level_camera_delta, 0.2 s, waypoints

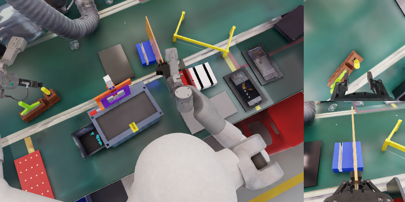R 45 919 455, -27 48 83, 95 0 31, 5. L -455 837 322, 4 96 29, 99 0 -14, 39. Camera 1037, 0 96 29, 100 0 0

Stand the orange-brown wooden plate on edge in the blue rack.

R500506499500500500495 L500500500500500500501
